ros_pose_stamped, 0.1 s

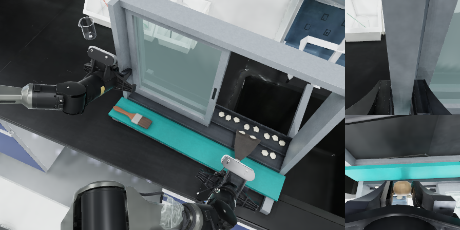R 278 -504 91, 71 -6 -70, 12 99 4, 26. L 440 -106 169, 91 -9 -41, -10 -100 0, 15. Camera -34 -440 817, 51 18 -84, 39 -92 4
right_pose: {position: {x: 0.2781, y: -0.5042, z: 0.0912}, orientation: {x: 0.061, y: 0.921, z: -0.005, w: 0.384}}
right_gripper: {position: 0.0258}
left_pose: {position: {x: 0.4402, y: -0.1056, z: 0.1687}, orientation: {x: 0.838, y: -0.040, z: 0.543, w: 0.026}}
left_gripper: {position: 0.0154}

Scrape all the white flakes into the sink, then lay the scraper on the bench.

right_pose: {position: {x: 0.2792, y: -0.5051, z: 0.0933}, orientation: {x: 0.060, y: 0.920, z: -0.004, w: 0.386}}
right_gripper: {position: 0.0000}
left_gripper: {position: 0.0000}
